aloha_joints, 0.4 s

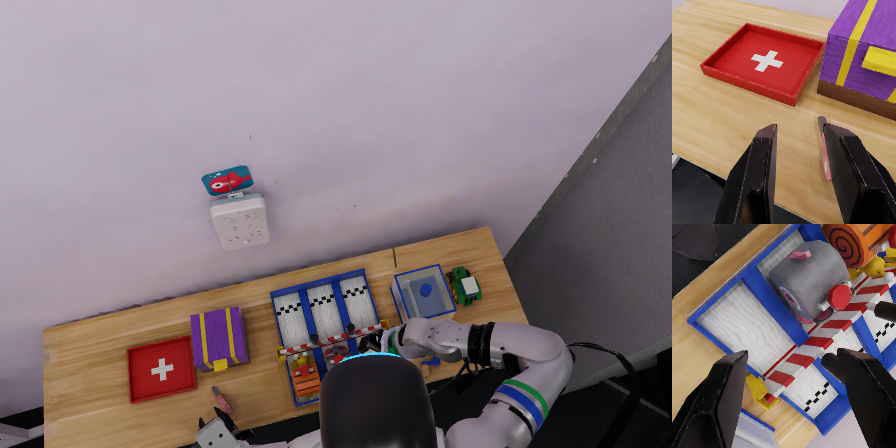R joints -64 -58 87 -19 -19 2 40, 214 -37 110, 6 39 -92, 38 84 38, 54. L joints 22 41 -50 3 -40 -49 56, 122 270 78, 74 53 -41, 58 -81 0, 27. Camera -32 31 1159, 44 -1 -90, -5 -100 -1
[0.392, 0.710, -0.872, 0.054, -0.703, -0.858, 0.971, 0.34, -1.114, -1.004, 1.524, -0.338, -0.333, 0.038, 0.706, 0.67]

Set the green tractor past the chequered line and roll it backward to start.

[0.393, 0.710, -0.872, 0.054, -0.702, -0.858, 0.971, 0.33, -0.969, -1.183, 1.449, -0.262, -0.130, -0.102, 0.487, 0.66]
